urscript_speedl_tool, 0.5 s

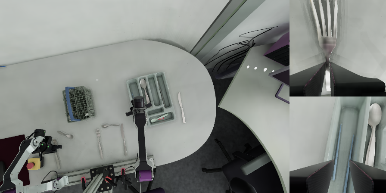R -44 980 38, -12 95 29, 92 0 40, 27. L -625 1074 -277, 8 91 -40, 98 -1 18, 4. Camera 1094, 0 99 10, 100 0 0

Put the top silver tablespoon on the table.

speedl(in_tool([0.047, 0.089, 0.031, -0.03, 0.03, 0.10]), a=5) # right
rq_move(192) # right
speedl(in_tool([0.001, 0.003, 0.000, -0.01, 0.00, 0.01]), a=5) # left
rq_move(181) # left
